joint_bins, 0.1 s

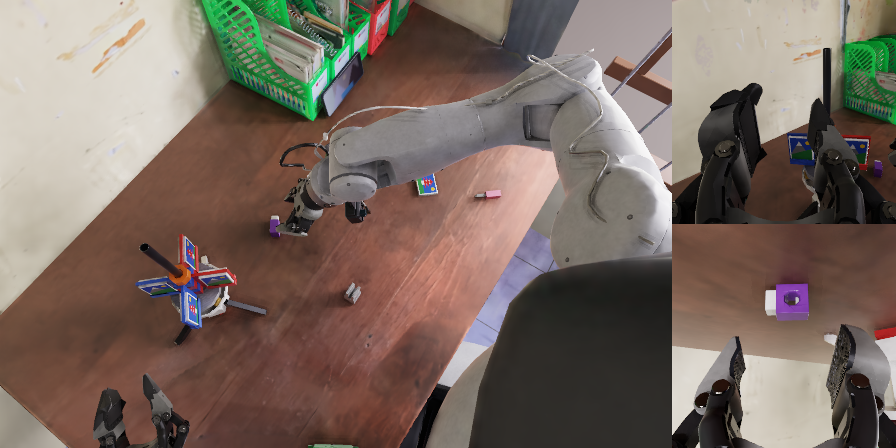R joints -60 -24 44 -105 153 -14 -45, 433 -302 69, 47 17 -87, -34 94 0, 64. L joints 66 -46 -48 -108 53 -7 20, 458 59 350, 61 -74 28, -75 -65 -9, 31. Camera 229 -14 903, 12 -34 -93, -94 -34 0

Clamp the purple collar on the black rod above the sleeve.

129 124 127 133 126 130 128 142 128 128 128 128 128 128 128 67
